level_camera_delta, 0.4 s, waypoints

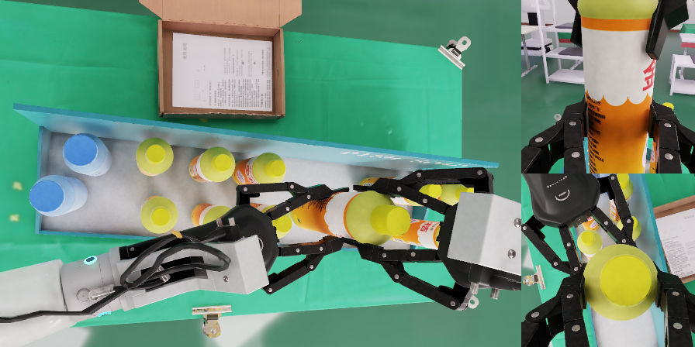R 217 415 -28, -51 85 13, 25 0 97, 49. L 229 475 -28, 97 0 25, 25 1 -97, 45. Camera 889, 26 96 3, 96 -26 0

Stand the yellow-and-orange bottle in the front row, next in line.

R502502498500500501483 L498498500500500500531
